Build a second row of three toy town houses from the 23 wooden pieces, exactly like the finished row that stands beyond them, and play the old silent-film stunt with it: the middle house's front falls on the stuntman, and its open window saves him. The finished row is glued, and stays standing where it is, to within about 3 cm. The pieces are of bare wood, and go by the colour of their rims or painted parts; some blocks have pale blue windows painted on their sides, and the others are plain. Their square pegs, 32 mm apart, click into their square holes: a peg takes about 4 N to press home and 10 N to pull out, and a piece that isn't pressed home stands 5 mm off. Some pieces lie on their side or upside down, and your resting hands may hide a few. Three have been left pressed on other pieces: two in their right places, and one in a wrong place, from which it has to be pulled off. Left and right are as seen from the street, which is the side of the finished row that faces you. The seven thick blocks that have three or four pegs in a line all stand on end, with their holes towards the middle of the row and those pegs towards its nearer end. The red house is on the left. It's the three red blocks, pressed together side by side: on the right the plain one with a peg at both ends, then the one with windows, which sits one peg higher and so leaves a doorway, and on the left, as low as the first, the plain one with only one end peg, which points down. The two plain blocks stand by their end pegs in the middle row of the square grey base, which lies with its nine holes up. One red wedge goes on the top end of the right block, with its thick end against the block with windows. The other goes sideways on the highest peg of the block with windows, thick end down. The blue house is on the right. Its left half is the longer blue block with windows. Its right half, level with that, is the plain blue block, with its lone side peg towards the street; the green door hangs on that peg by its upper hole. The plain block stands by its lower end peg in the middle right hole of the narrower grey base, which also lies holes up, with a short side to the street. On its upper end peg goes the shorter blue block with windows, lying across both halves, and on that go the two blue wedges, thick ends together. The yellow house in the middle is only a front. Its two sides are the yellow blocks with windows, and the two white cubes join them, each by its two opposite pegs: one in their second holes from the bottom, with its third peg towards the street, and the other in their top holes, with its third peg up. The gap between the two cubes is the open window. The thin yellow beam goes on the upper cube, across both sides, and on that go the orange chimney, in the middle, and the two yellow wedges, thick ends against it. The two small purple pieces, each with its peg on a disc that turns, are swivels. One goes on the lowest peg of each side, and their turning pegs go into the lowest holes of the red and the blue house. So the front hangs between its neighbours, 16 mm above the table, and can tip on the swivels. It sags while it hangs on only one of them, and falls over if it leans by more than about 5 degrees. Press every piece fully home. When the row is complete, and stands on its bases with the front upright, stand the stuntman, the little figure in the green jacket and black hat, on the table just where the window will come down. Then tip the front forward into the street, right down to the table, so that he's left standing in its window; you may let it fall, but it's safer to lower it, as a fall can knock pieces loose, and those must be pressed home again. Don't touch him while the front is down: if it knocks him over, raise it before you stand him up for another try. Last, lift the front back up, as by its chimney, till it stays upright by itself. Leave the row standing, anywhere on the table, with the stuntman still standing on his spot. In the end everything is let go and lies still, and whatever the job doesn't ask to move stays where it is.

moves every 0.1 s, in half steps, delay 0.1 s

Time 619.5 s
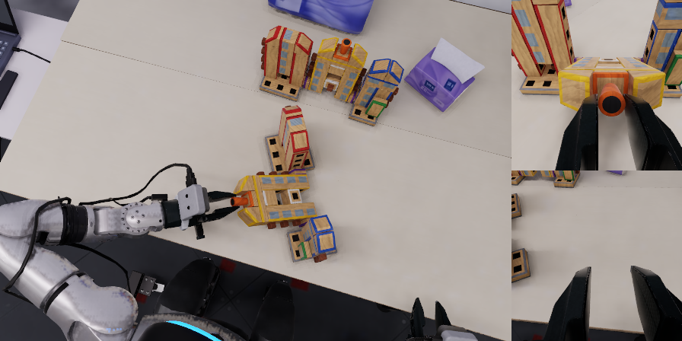C573 R571678247515543589598502482030e534667173 L488685290591533525526502403019e410639271

L478570482493502508500
L482566482495504507500
L485564483494504505500
L488560486494502505500
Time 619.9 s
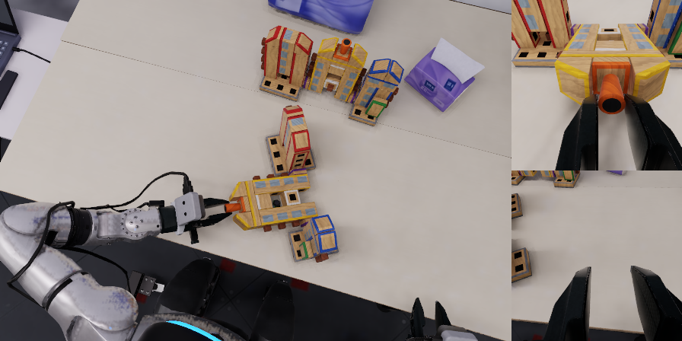C573 R571678247515543589598502482030e534667173 L484695289589537525525503403019e411644271

L491556487494502505500
L496536487495502504500
L497532486495502503500
L497532486495502503500e499524494
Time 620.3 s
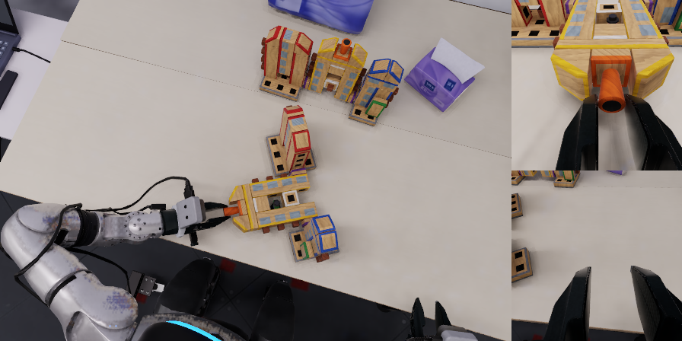C573 R571678247515543589598502482030e534667173 L483703289589540524525503403019e412649272

L497532486495502503500e499524494
L498528487495502503500
L498528487495502504500
L498526487495502503500
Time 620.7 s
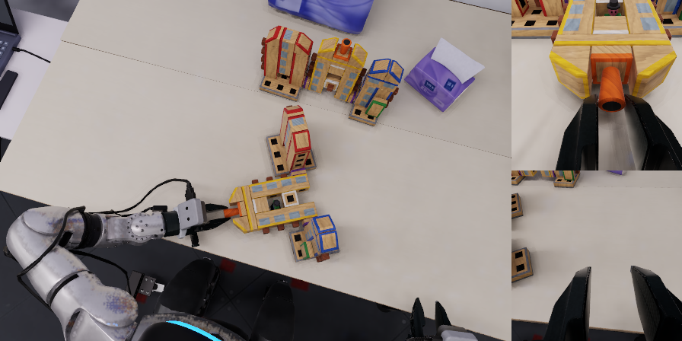C573 R571678247515543589598502482030e534667173 L483706289588540524525503403019e413652272

L497520486495502503500
L498518487495502503500
L500520487495502503500
L499522485495502503500
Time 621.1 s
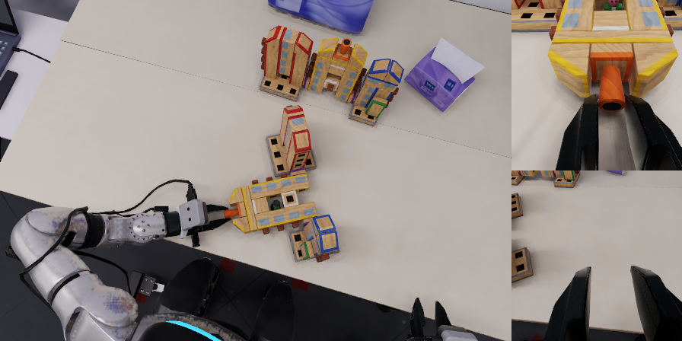C573 R571678247515543589598502482030e534667173 L483709289588541524525503403019e413653272

L499518485494502501500
L499514485494502501514
L499510485494502501510
L496512487495500503500
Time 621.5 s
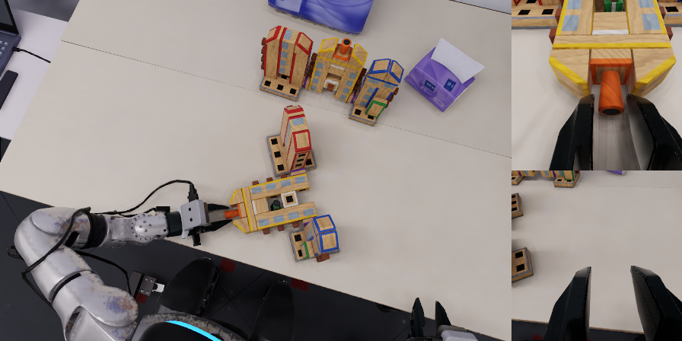C573 R571678247515543589598502482030e534667173 L484710289588541523524503403026e414654272

L496512487495500503500
L495512485495500503500
L496510487495502503500
L497508488
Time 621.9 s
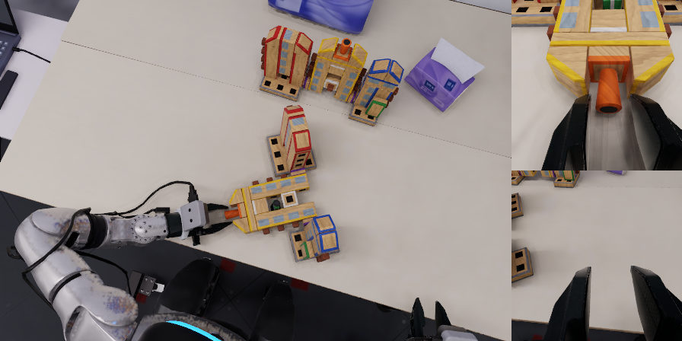C573 R571678247515543589598502482030e534667173 L483710288588542523525502403029e414655272

L498504492
L500502496
hold
hold
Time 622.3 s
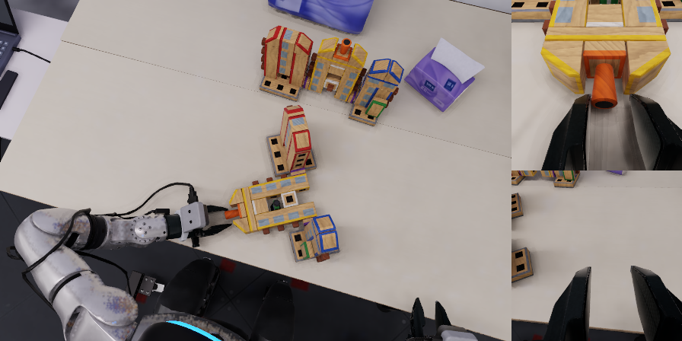C573 R571678247515543589598502482030e534667173 L483711288588542522524501403029e414655272

L501502502
L502504508498504501500
L502502508498504501495
L502502508500502500495
L501500506500500500494
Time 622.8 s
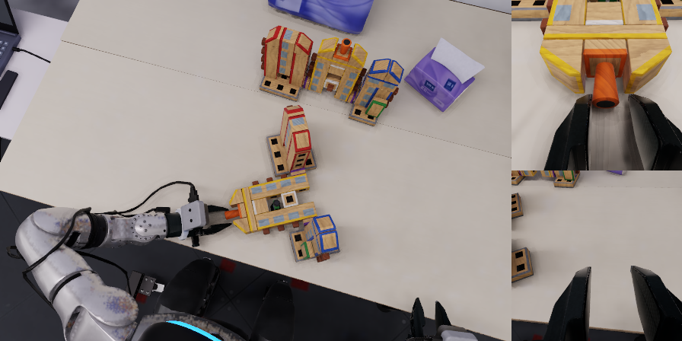C573 R571678247515543589598502482030e534667173 L483711288588543520522501403026e414655272

L502500504500500500494
L502500504500500500494
L501500502500500500494
L501500502500500500494
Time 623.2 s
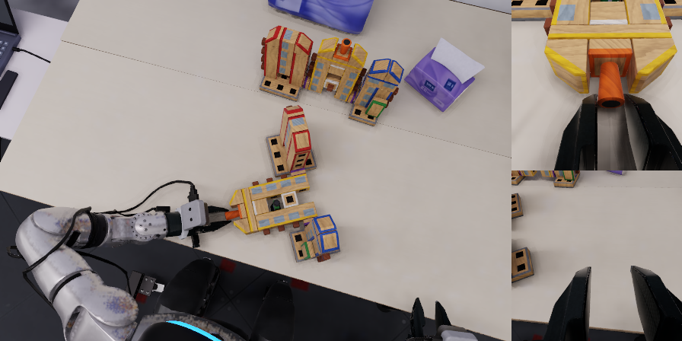C573 R571678247515543589598502482030e534667173 L483711288588543521522501403019e414655272

L501498502500500500494
L501498502500500500495
L501500502500500500495
L501500502502500499507
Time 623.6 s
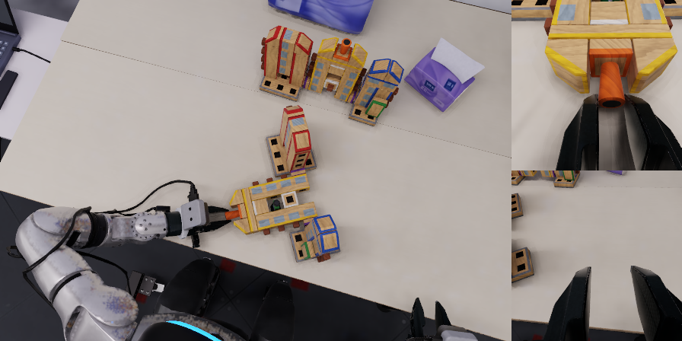C573 R571678247515543589598502482030e534667173 L483711288588543520522501403018e414655272

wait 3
L501498502
L501496502
L500490500
L500484500
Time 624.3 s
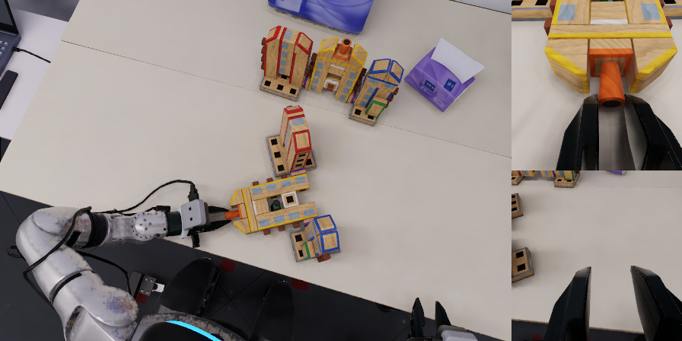C573 R571678247515543589598502482030e534667173 L483711288588543520522501402018e414655272

L500476500501500497500
L499472503
L501466502502500495500
L501462502501498493500
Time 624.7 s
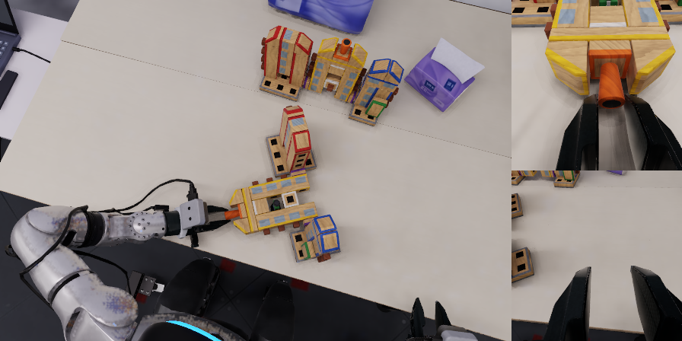C573 R571678247515543589598502482030e534667173 L483709288588543520522501402018e413652272

L504456503501498493500
L504452505501498493500
L507446505501498493500
L510442506503498492500
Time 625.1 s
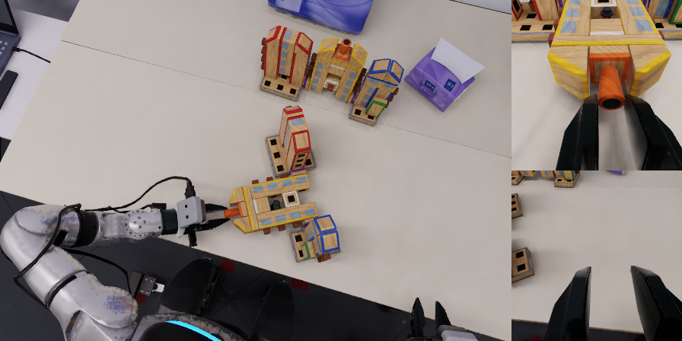C573 R571678247515543589598502482030e534667173 L483703288589541520521500402019e412648272

L514440506503498492500
L517438507503498492500
L522434509502498490500
L527432509504498489500
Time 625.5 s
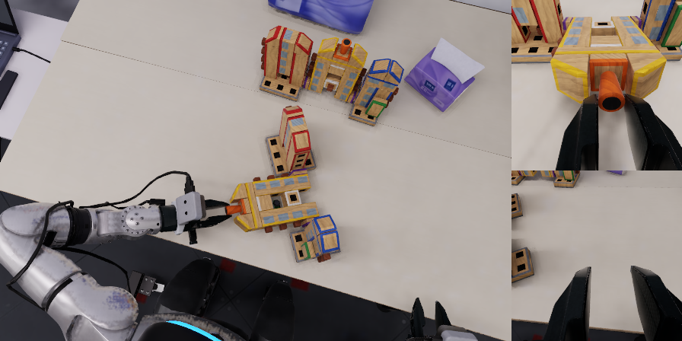C573 R571678247515543589598502482030e534667173 L485694288590540520521500402019e411643271

L532432511504498489500
L535432512504498489500
L539434512502498490500
L540436514502496490500
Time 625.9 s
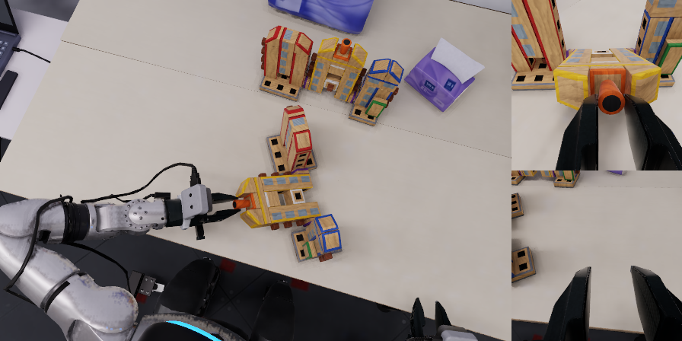C573 R571678247515543589598502482030e534667173 L490684290591535519521500402019e411639271

L544440516503496492500
L545444516503496492500
L548452517503496492500
L548456517501496493500
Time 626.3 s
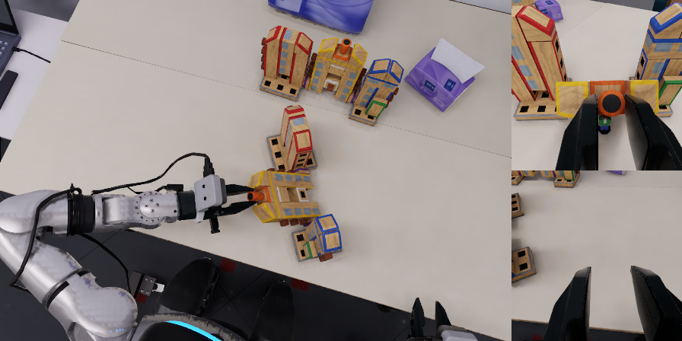C573 R571678247515543589598502482030e534667173 L498674292593531520521500402019e414638274

L549460518502498495500
L547466519502498495500
L547470519502496495500
L547474519502496495500
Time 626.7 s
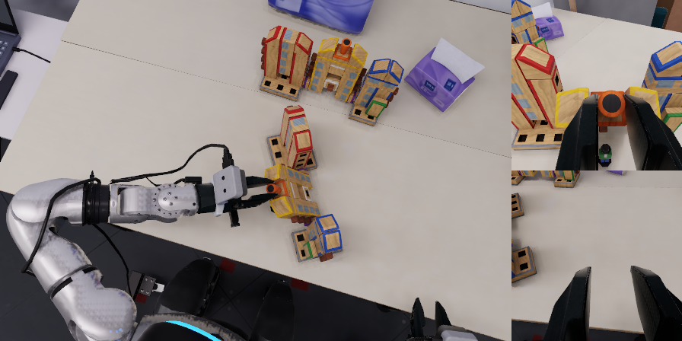C573 R571678247515543589598502482030e534667173 L507668294594528521521500402019e419639279

L547478519502496495500
L545480518502498495500
L542484517
L539488516503498496500e534518515
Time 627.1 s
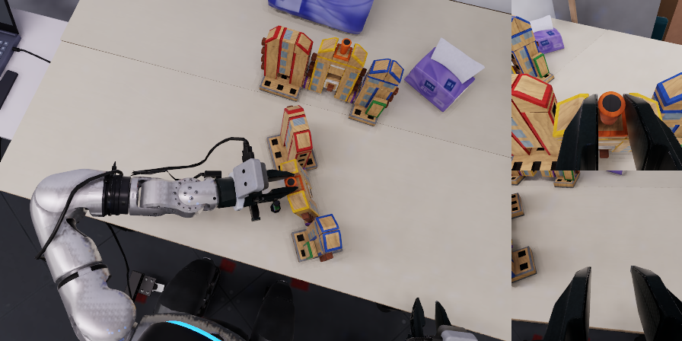C573 R571678247515543589598502482030e534667173 L516665296595524521522500402019e426641283

L525492515e521516507
L522492514
L521494512504498498500
L520496513
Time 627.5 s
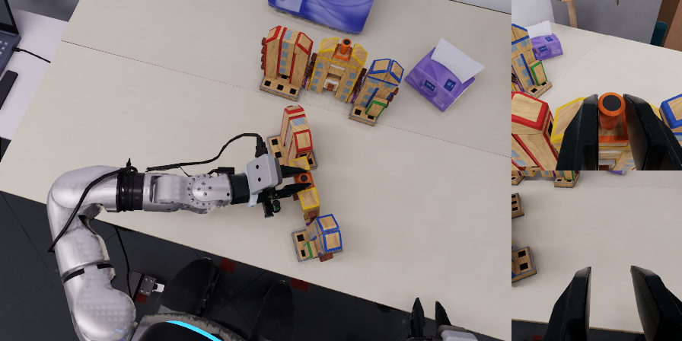C573 R571678247515543589598502482030e534667173 L521664297595523521522499402019e431643285

L516496510
L514496511
L514496511
L514498511
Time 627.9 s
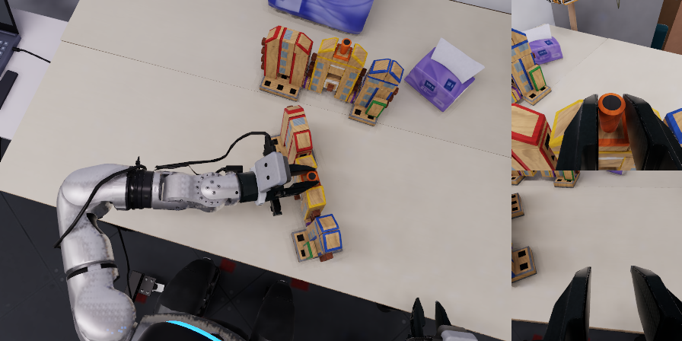C573 R571678247515543589598502482030e534667173 L524663298595522521522499402019e434644286

L514498511504498498500
L511498508
L506498508
L504498507
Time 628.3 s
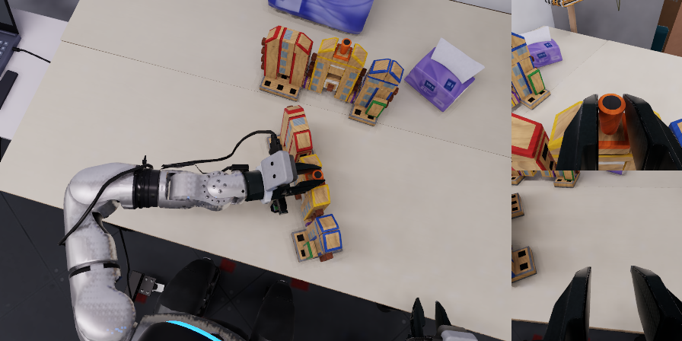C573 R571678247515543589598502482030e534667173 L527663298595521521522499402019e436644286

L501498506
L501498506
L501498506
L501498506
L500498504
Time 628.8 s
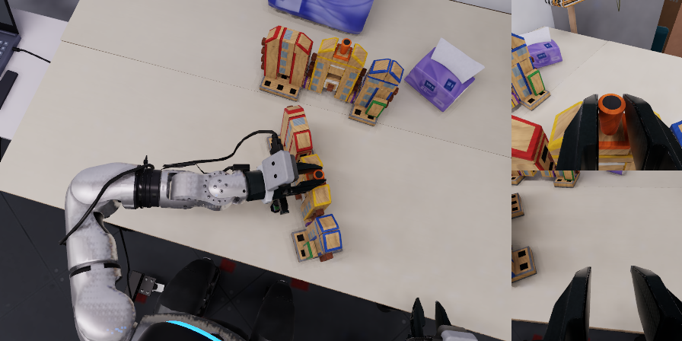C573 R571678247515543589598502482030e534667173 L527663298595521521522499402019e436645286

L500498504
L499498503
hold
L499498503500500500518
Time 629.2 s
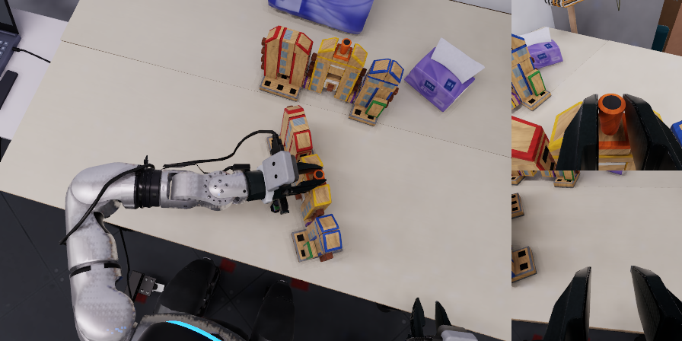C573 R571678247515543589598502482030e534667173 L527663298595521521522500402019e436645286

L499498503500498500518
L501494502499500498510
L502494499
L501494497
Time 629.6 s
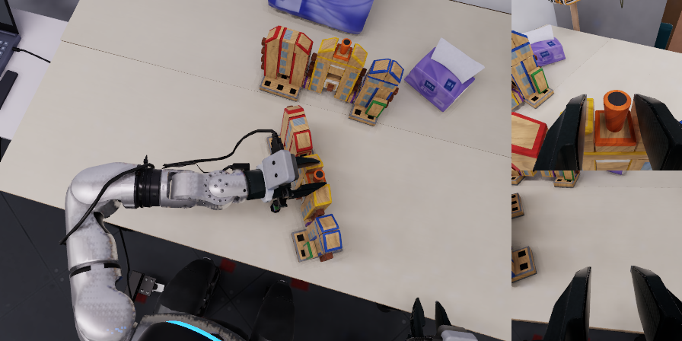C573 R571678247515543589598502482030e534667173 L527664299595522522523501403035e436644286

L500494500
L501494502
L500494500
L496490500
L490486498
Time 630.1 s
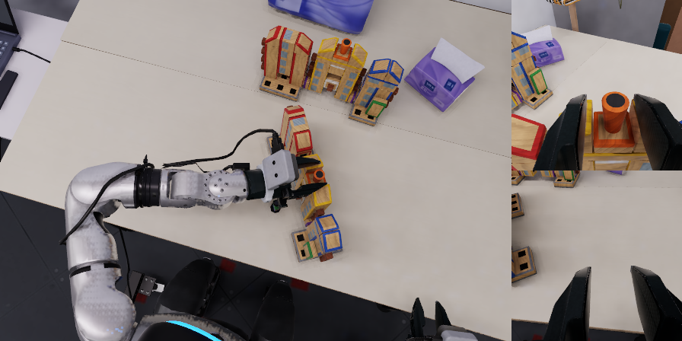C573 R571678247515543589598502482030e534667173 L527663299595522522523500403035e436644286

L477482494
L465480488
L447478483
L438480477
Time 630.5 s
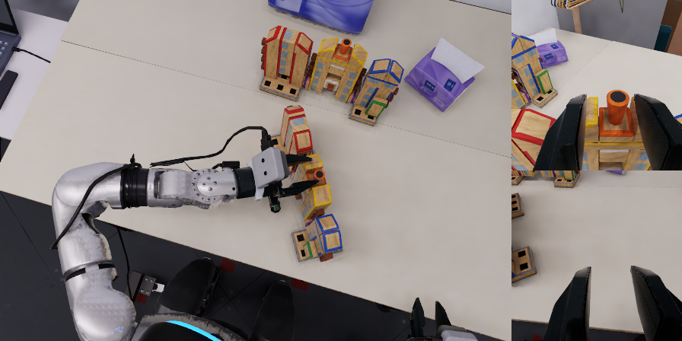C573 R571678247515543589598502482030e534667173 L522660299595521523524501403035e431641285

L432472475
L435460472
L433450473
L430448470
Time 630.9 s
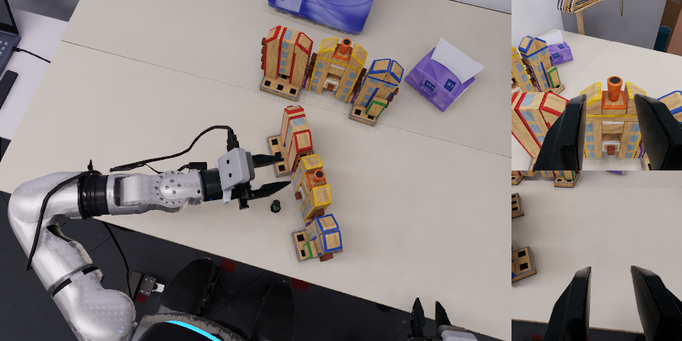C573 R571678247515543589598502482030e534667173 L509653297595521524524502403035e419635278

L430452472
L436456474
L463476483
L487494491
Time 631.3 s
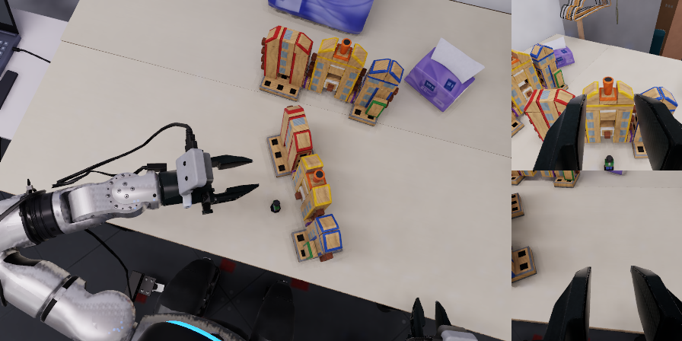C573 R571678247515543589598502482030e534667173 L496642293595520523523502403035e409627266

L498508496
L496508502
L497508504
L498510505
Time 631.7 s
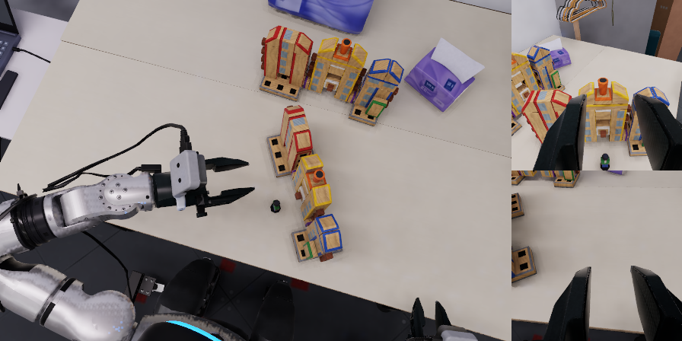C573 R571678247515543589598502482030e534667173 L496641291596520521521502402035e408626264

L498508505
L498508505
L498504505
L499504503
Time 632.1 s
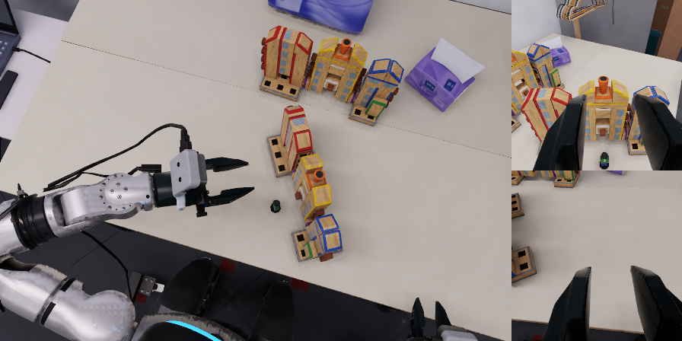C573 R571678247515543589598502482030e534667173 L496642292595521521522500402035e408626264

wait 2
L501502497e500500500
L504504494503504501500e502502504
L508508489504508503500e504506509
L514512482504514505500e507510514
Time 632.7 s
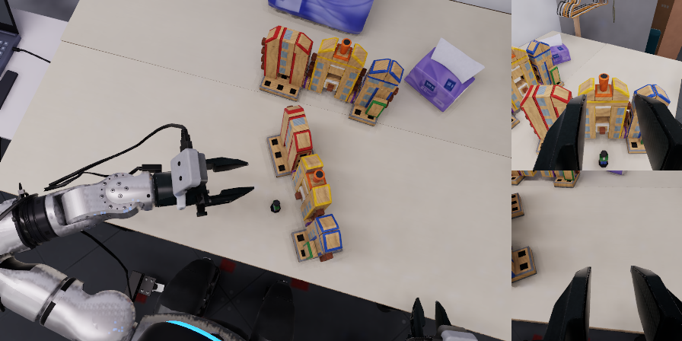C573 R571678247515543589598502482030e534667173 L496643292595522521522499402035e408627265

L516514479509518505500e507514519
L516514479512518505500e507520519
L515512477513520505500e508526521
L514510480512520503500e507532519
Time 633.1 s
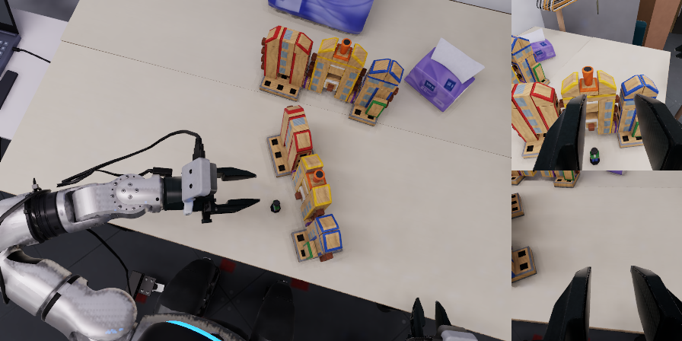C573 R571678247515543589598502482030e534667173 L499648287596525511511500401035e409630268

L511506486513518500500e506538517
L507504492513514496500e504544513
L501504502514510493500e501552506
L495500513513504491500e497556499
